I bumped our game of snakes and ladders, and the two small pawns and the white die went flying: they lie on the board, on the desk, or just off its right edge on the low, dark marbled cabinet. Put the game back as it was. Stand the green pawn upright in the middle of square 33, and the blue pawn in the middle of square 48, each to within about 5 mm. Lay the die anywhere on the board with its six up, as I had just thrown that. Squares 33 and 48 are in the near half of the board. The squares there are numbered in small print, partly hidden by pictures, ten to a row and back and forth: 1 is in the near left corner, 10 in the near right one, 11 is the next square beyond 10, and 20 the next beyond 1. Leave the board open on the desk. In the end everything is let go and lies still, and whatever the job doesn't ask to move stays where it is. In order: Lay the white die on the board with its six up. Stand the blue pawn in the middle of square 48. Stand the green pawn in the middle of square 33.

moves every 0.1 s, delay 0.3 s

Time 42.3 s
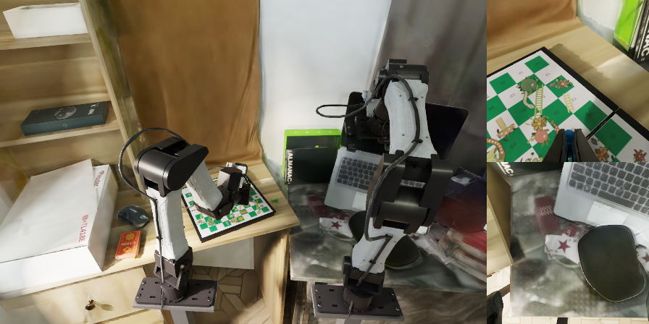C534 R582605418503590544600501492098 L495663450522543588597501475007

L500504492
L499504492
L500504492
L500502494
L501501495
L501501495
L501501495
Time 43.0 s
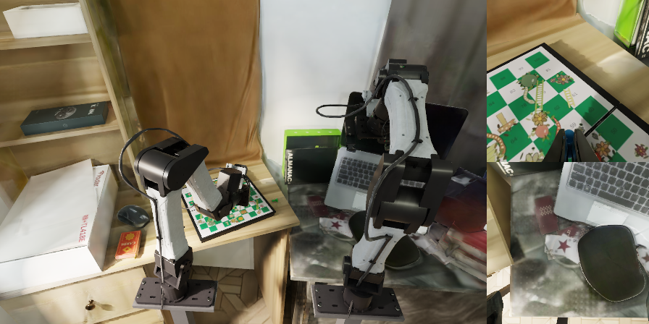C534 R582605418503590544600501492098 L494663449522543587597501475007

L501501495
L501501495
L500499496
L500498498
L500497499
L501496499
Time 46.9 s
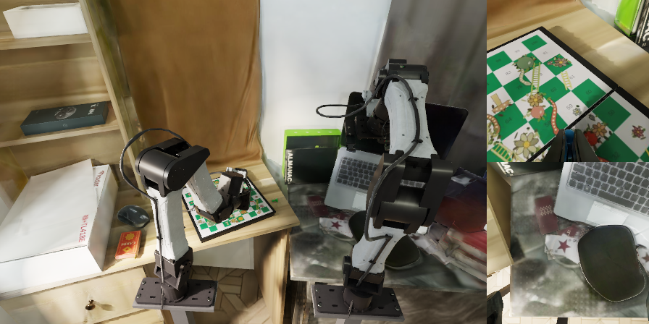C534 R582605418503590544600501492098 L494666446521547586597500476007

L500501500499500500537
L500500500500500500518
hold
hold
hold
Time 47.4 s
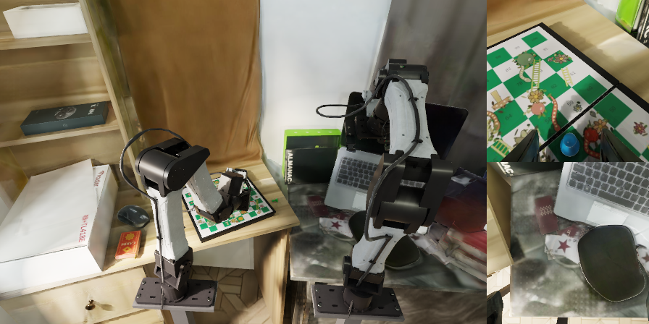C534 R582605418503590544600501492098 L494667446521548585597501476043

R497503501499498499460 L501493502502500499500
R494505502499496499460 L502487503504500498500
R487513505497490497460 L502474504507500496500
R481520508495484495466 L503463505509500494500
R476527509494479493478 L503453504510500493500
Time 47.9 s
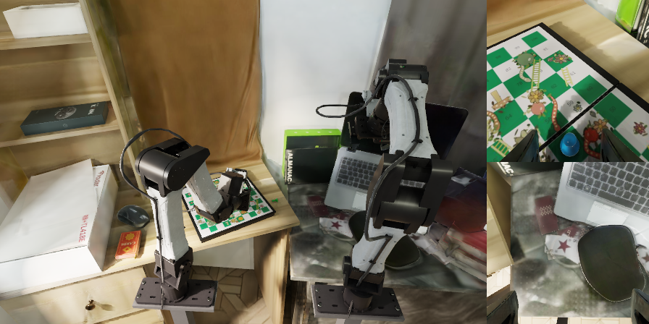C534 R582605418503590544600501493059 L494667446521548585597501476043

R475530511494477491494 L501453503508500495500
R475532511493476491500 L493452500502499497500
R475531510493476491500 L487448499499498497500
R484523507494483492500 L492448505503498495500
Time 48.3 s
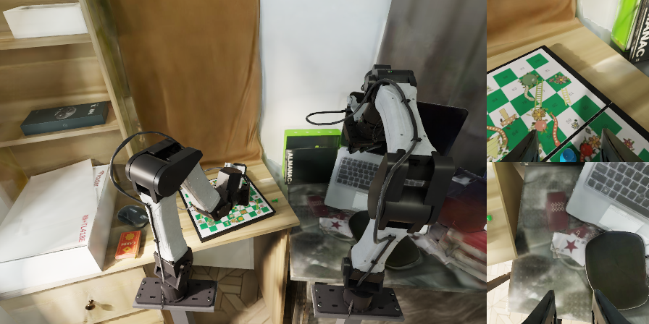C534 R574611422498591541599497512026 L494659446522542588597498476043

R486521506495484493500 L488447506502498494500
R486521507496484493500 L480455501496498497500
R484523507495483493500 L476452499495498496500
R483525507494483493500 L478444501498498494500
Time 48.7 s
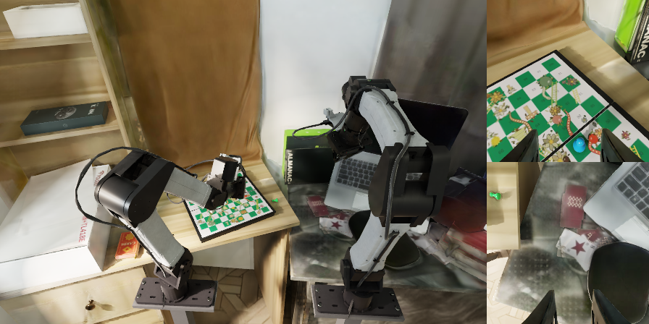C534 R567618424496593536594492532026 L489651443519550584598500478043

R483524507495482493500 L478445499497499495500
R483524507495482493500 L478449497496499496500
R482524506495482492500 L477448497496499497500
R482525507495482492500 L476449496496500498500
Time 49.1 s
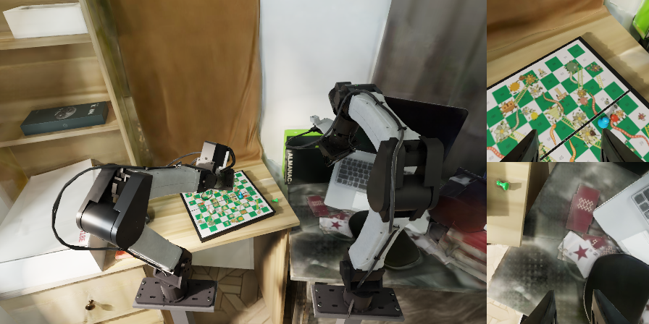C534 R561624427495595531587489548026 L478643439513563576599499485043

R483524506495482493500 L476450496496500498500
R484524506495482493500 L476450496496501498500
R483525507495482493500 L476451495496501499500
R482525506495482493500 L476455496495502499500
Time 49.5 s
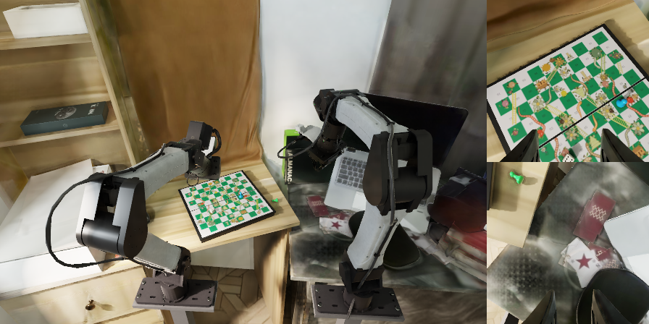C534 R554630430495596527577486563026 L468634435507574566600498491043

R482525506495482492500 L476458496494502500500
R482525506495481492500 L474458496494502500500
R483523507495482493500 L475459496495502501500
R480525509495479492500 L475459496495502501500
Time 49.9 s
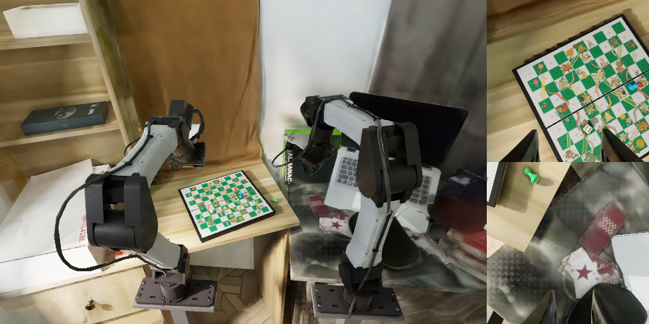C534 R548637432496597522564485576026 L458623431504583556600497496043

R476525513496477492500 L474459495494502501500
R482516512499482494500 L483468499
R481514513499481494500 L490475503502503501500
R479515515499479494500 L493480500502503500500
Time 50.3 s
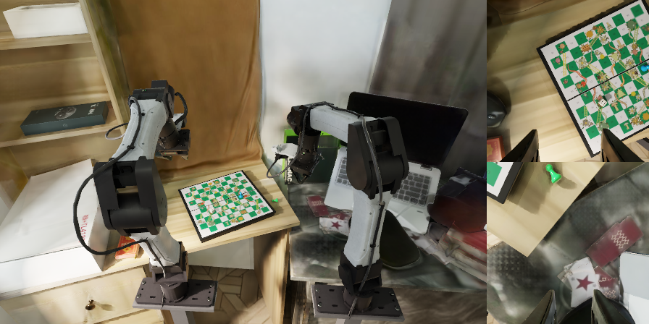C534 R542646434499599514547488588026 L448613427502591542600498500043

R472522517497475493500 L494483500502502500500
R472526516496474492500 L497486502503502499500
R481517513498481494500 L500488502504502499500
R483512513499482495500 L500489502504502499500
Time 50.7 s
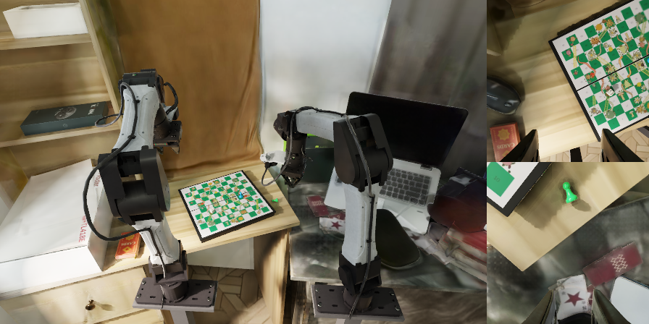C534 R535653437502599510528490595026 L444609427501592540600500500043

R483509514500483495500 L500489501504502499500
R482510512499484495500 L500489501504502499500
R486514508498486495500 L500489501504501499500
R490513506498489496500 L500489501504501499500
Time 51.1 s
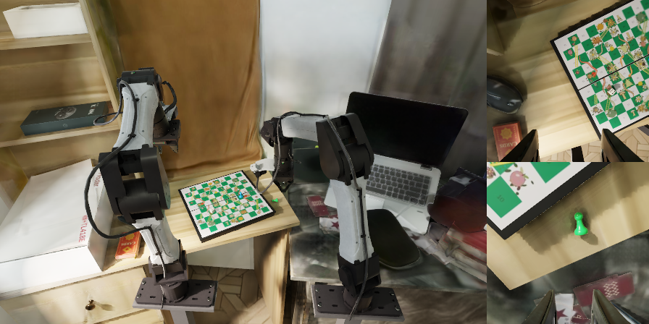C534 R529658441505600508510492599026 L444609427501592539600500499043

R493511505498491497500 L500489501504501499500
R493509505498492497500 L500489501504501499500
R494507504499494498500 L500489501504501499500
R495507503499495498500 L500489501504501499500
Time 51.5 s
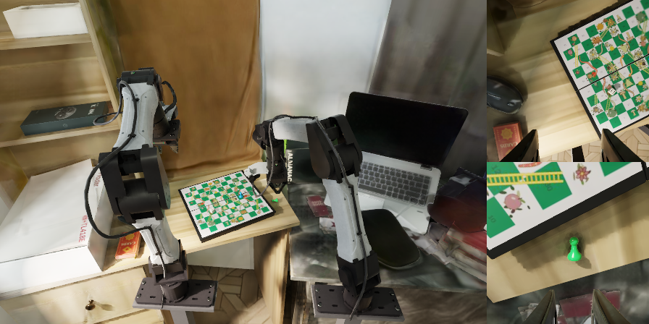C534 R526662442508600506499494600026 L444609427501592539600500498043

R496508503499496498500 L501491501503501499500
R496509503499496498500 L501494500
R496508503499496498500 L501496500
R496506503499497498500 L500497500
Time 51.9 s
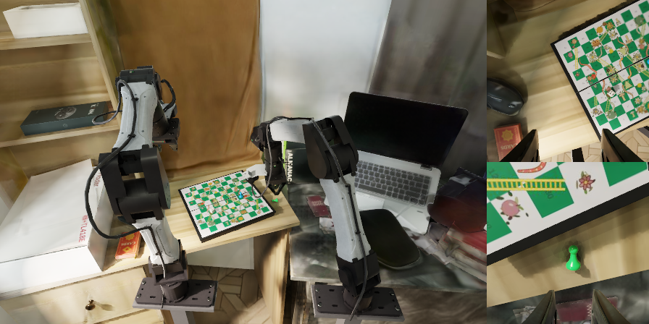C534 R525664443508600505496496600026 L444607427501591542600499498043

R496504503500497499500 L500498500
R496503503
R497502502
R497502502
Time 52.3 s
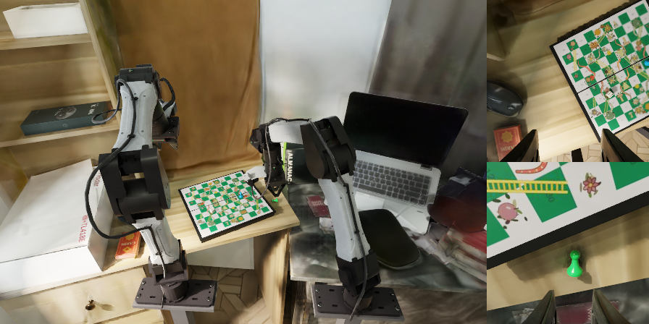C534 R525666443509600503495497600026 L444606427502591542600499498043

R497502502
R497502502
R497502502
R497502502
R497502502
R498501501
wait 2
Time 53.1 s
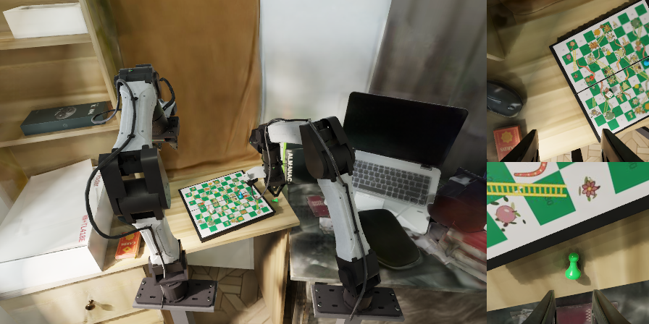C534 R524667443510599503493497600026 L444606427502591542600499498043

hold
R500505501500500499500
R500510500499499498500
R500515500498499498500
R500516500498498498500
R500515500498499498500
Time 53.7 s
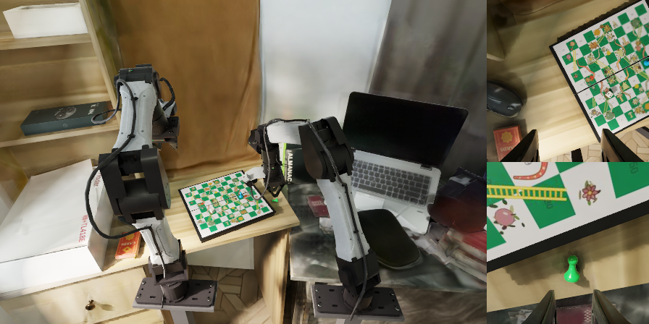C534 R524668443511599503492498600026 L444606427502591542600499498043

R500511499
R500510500499499499500
R500509500499499499500
R501510499
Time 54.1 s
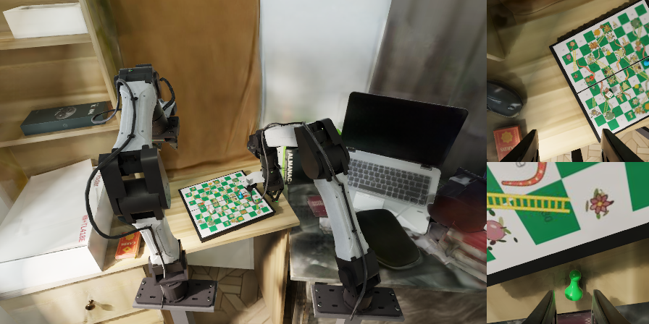C534 R524672443513599501491500600026 L444606427502591542600499498043

R500509499
R500507499499499499500
R501507498
R501507498
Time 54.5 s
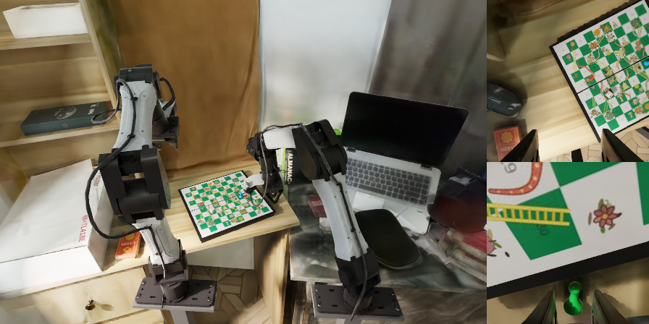C534 R524675444513599501490501599026 L444606427502591542600499498043

R501504499
R501503498
R501503498
R501503498
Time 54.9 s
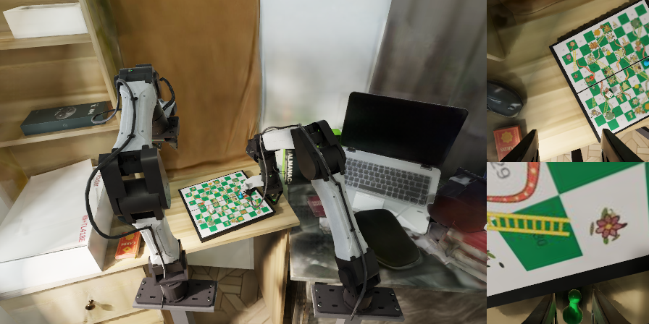C534 R524676444514599500489501599026 L444606427502591542600499498043

R501503498
R501503498
R501503498
R501503498
R502503498
R502503497
R502503497
R502503497
R502503497
R502503497
R502503497
R502503497
R502503497
R502502497
R501502498
hold
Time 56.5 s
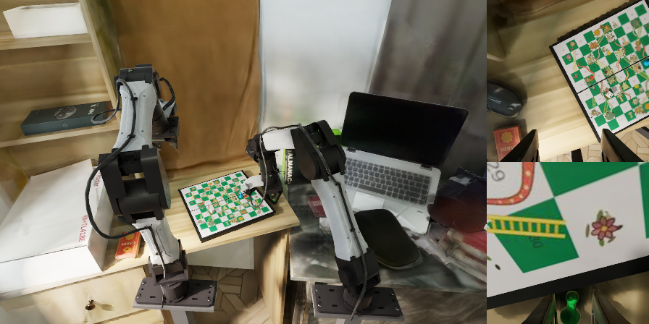C534 R524676444514599500489501599026 L444606427502591542600499498043

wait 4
R501501499499500500495
R501501499499500500495
R501501499499500500494
R500501499499500500494
R500501499499500500494
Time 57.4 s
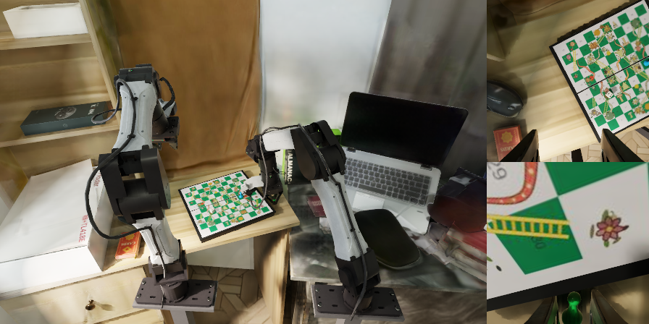C534 R524676444514599501489501599021 L444606427502591542600499498043

R500501499499500500494
R500501499499500500494
R500501499499500500495
R500501498499500500495
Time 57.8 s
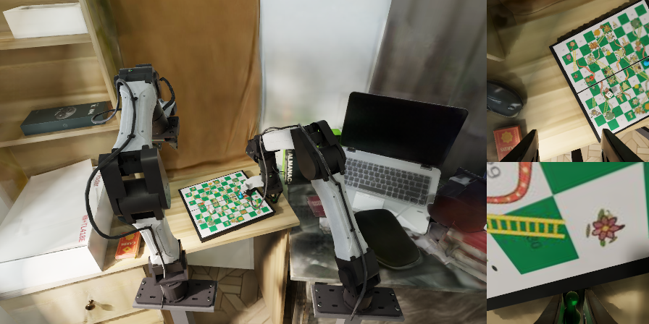C534 R524676444514599501489500599013 L444606427502591542600499498043

R500501498499500500495
R500501498499500500495
R500501498499500500495
R500501498499500500495
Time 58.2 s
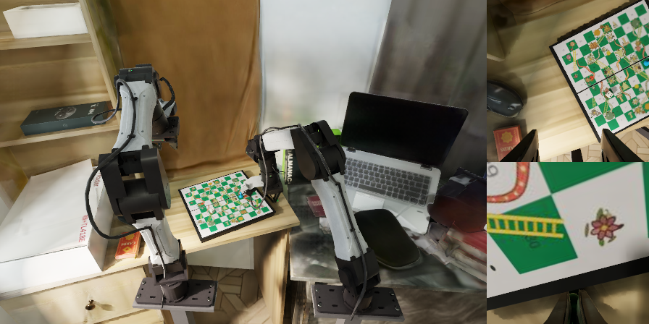C534 R524676444515599501489500599007 L444606427502591542600499498043

R499496499500500501507
R499491501501500502500
R498480503503500503500
R497469504506500504500
R494456506508501507500
R491443508510503510500
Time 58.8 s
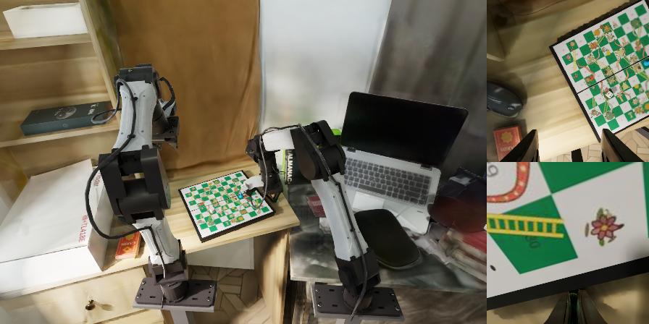C534 R524676444515599501489501599007 L444606427502591542600499498043

R486444508512506516500
R480451511514510521500
R479462507513513524500
R481474501510515524500
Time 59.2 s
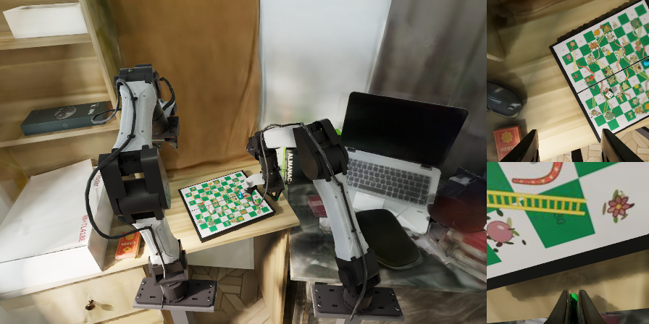C534 R524669442512599502489500599007 L444606427502591542600499498043

R482479498509516525500
R483479499509517526500
R484476499509517526500
R484474499509517527500
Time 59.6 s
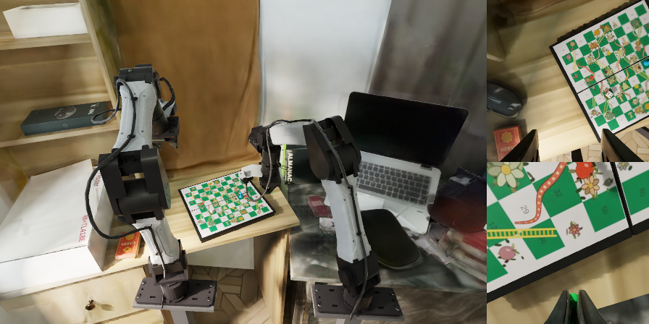C534 R517666444491599514500486599007 L444606427502591542600499498043

R484474499508517527500
R484475499507517526500
R484476499507517526500
R484477499507516526500
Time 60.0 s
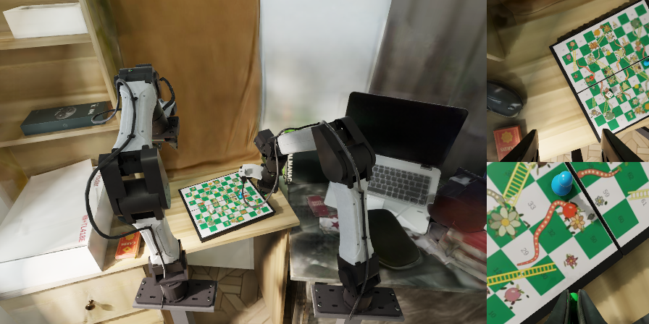C534 R511666443471592526518479596007 L444606427502591542600499498043

R484477498507516526500
R484477498506516526500
R483477497506515526500
R483477497506515527500
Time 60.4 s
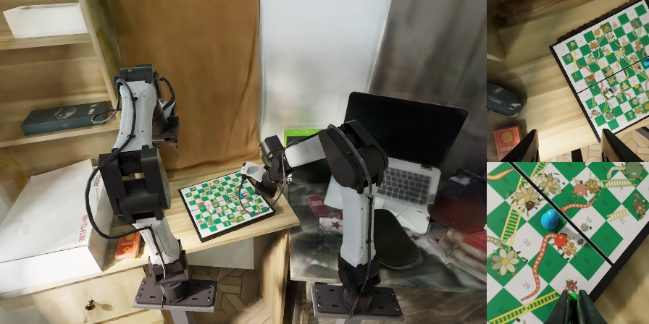C534 R508665444456580540538476589007 L444606427502591542600499498043

R484478497506515526500
R485479497505515526500
R487480500505516525500
R489483502505517525500
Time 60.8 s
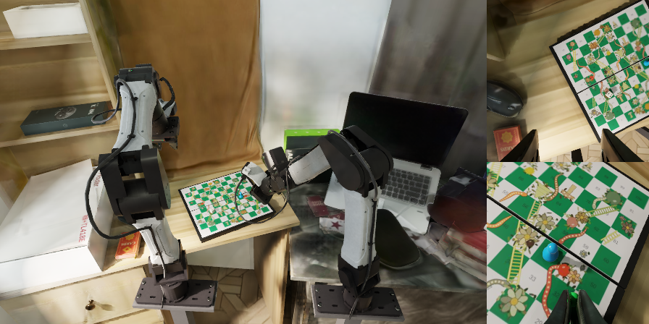C534 R502665443445564554555479581007 L444606427502591542600499498043

R492490502503517523500
R494499501501517521500
R497502503499515516500
R500502504499513512500
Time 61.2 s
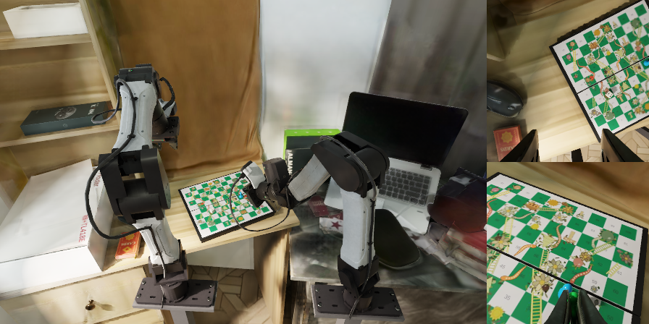C534 R496660442438542566568487572007 L444606427502591542600499498043

R502498505499510510500
R502497505500508507500
R502497505499506505500
R501496504500505504500
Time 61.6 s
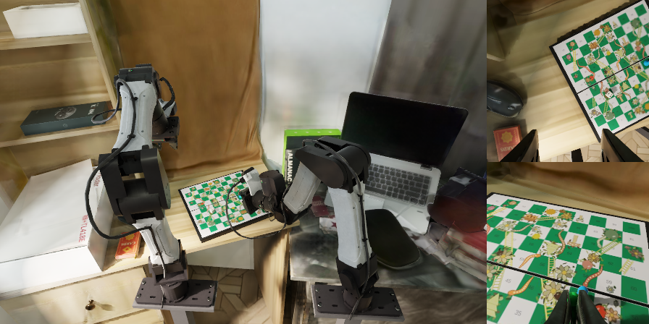C534 R494663441441535573576495565007 L444606427502591542600499498043

R500493504500504504500
R500491504501503504500
R500490504501503504500
R500490504501502504500
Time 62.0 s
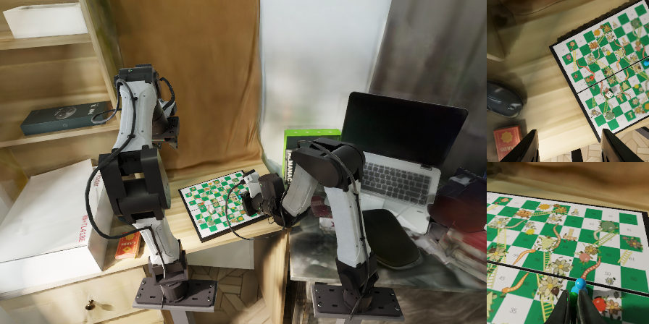C534 R495665441443536574578496562007 L444606427502591542600499498043

R500490504502502504500
R500490504502502504500
R500490504501502504500
R500490504501502504500
R500489504501502504500
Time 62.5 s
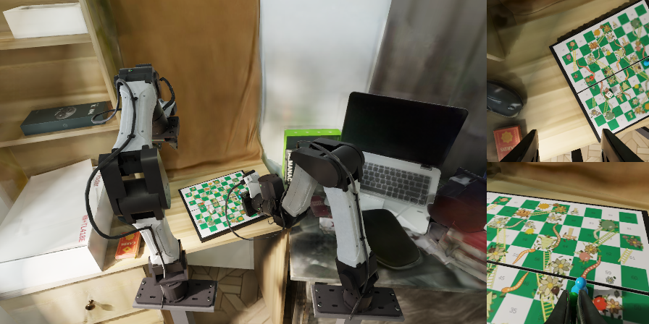C534 R495666441443536574578497562007 L444606427502591542600499498043

R500489504501502504500
R500489504501502504500
R500489504501502504500
R500489504501502504500
R500490504502502503500
R500490504502502503500
R500490504502501502500
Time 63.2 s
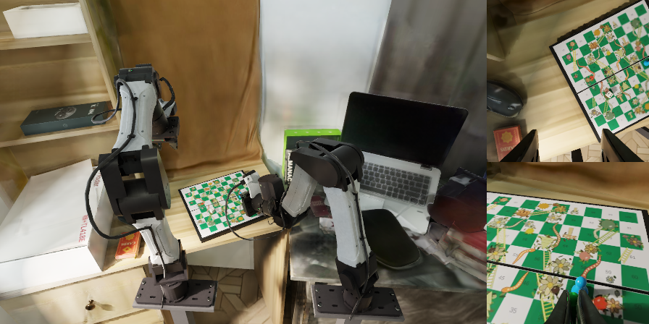C534 R495666441443536574579498562007 L444606427502591542600499498043

R499491503502501502500
R499491503502501502500
R499491503502501502500
R499491503502501502500
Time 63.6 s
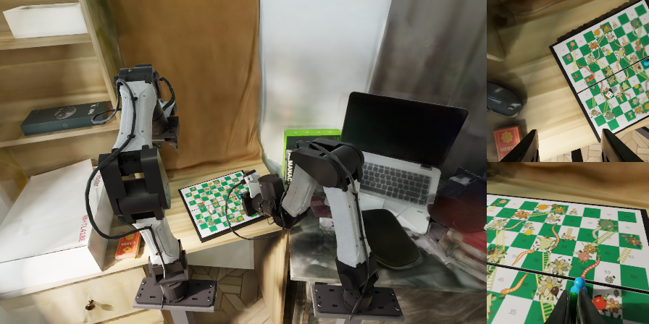C534 R495665441443535574579499561007 L444606427502591542600499498043

R499491503502501502500
R499491503503501502500
R499491503503500501500
R499492503
R499493502
R499493502
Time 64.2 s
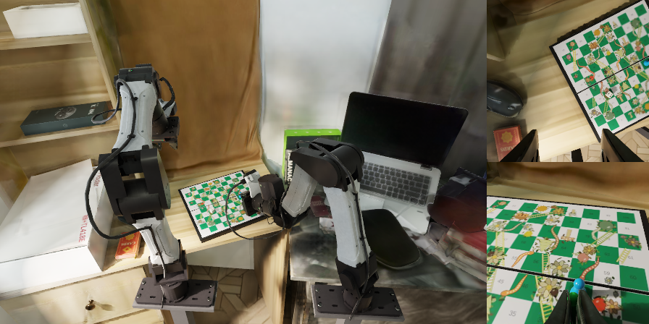C534 R495665442443535575579499561007 L444606427502591542600499498043

R500496501501501501500
R500499501500501500500
R500500500
R500502499499501500500
R500505499
R500507498498501500500
R500508498
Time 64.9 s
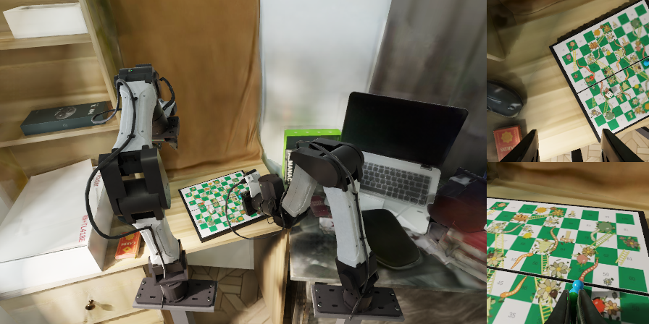C534 R495665442444535575580499560007 L444606427502591542600499498043

R500507498
R501506498
R500504498
R500503498
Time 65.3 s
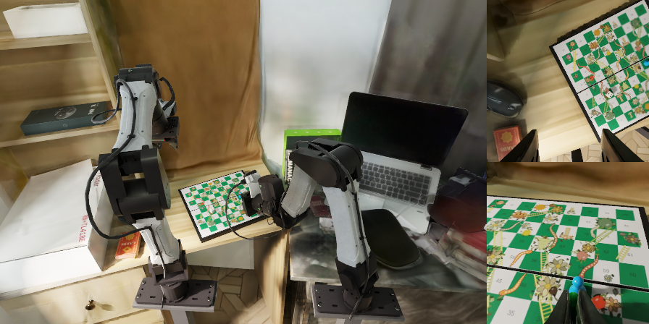C534 R495666442444536575580500560007 L444606427502591542600499498043

R500502499
R500502499
R499502499
R499502499
R499502499
R500502499
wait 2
R500501500499500499537
R500501500499500499537
R499501500500500500518
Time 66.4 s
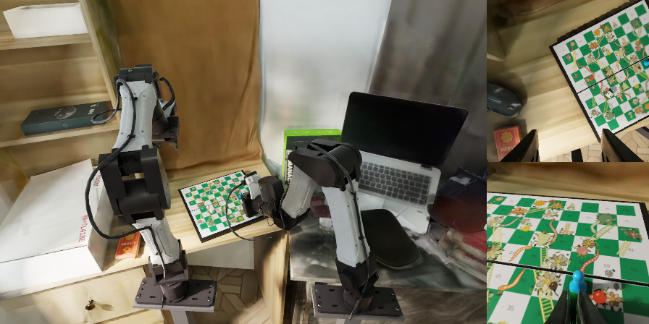C534 R495667441444536575580501560007 L444606427502591542600499498043

hold
hold
hold
R499493501501500501500
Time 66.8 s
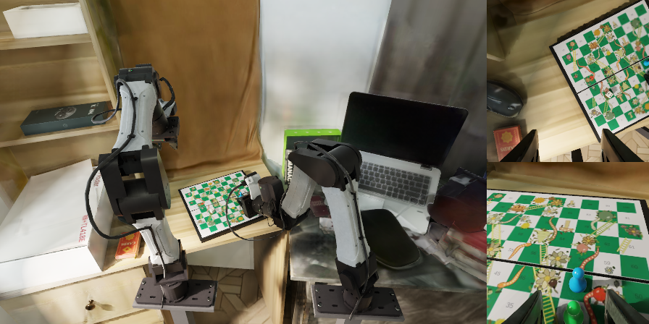C534 R496667441444537575580500560043 L444606427502591542600499498043

R498487501502500502500
R498475503505500504500
R497463503507500506500
R498450504508501506500
R499442503507501506500
R509438504503503504500
R517433506500505504500
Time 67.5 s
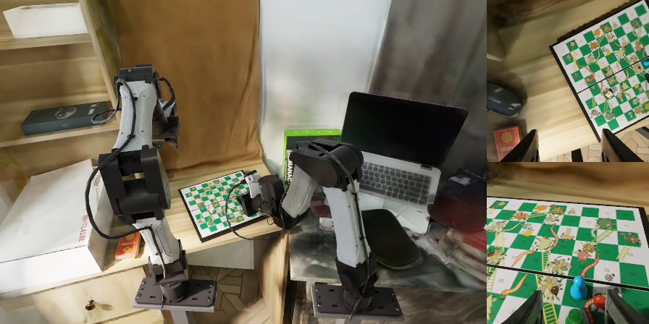C534 R495662441444533576580501560043 L444606427502591542600499498043

R529424511498509505500
R522434514502508507500
R528433515501510507500
R537442512495512504540
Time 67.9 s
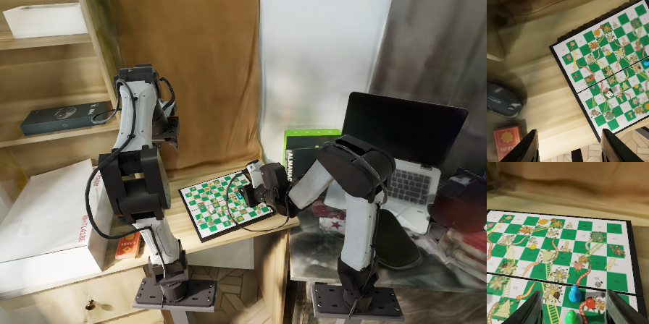C534 R500651439448541575582502557043 L444606427502591542600499498043

R548432514493515505540
R531434514501511507533
R527443513502509507516
R531462508497509504508
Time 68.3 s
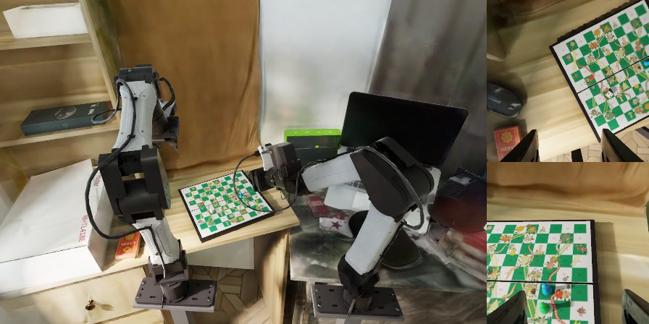C534 R513639442459551575589507544082 L444606427502591542600499498043

R533466508497509504500
R534462509498509505500
R537465508497510505500
R531470507498508504500
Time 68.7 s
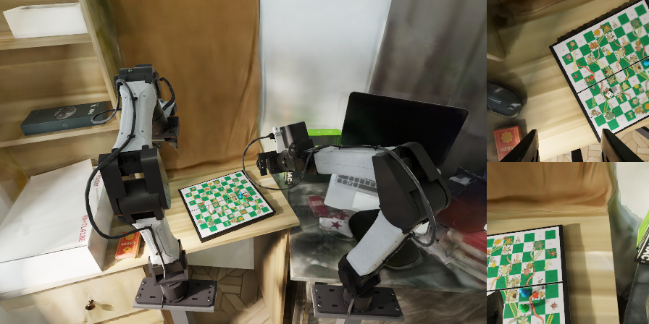C534 R523631445468556576594510532097 L444606427502591542600499498043

R531472506498508504500
R534474506497509504500
R530475506498508504500
R531477507497508503500
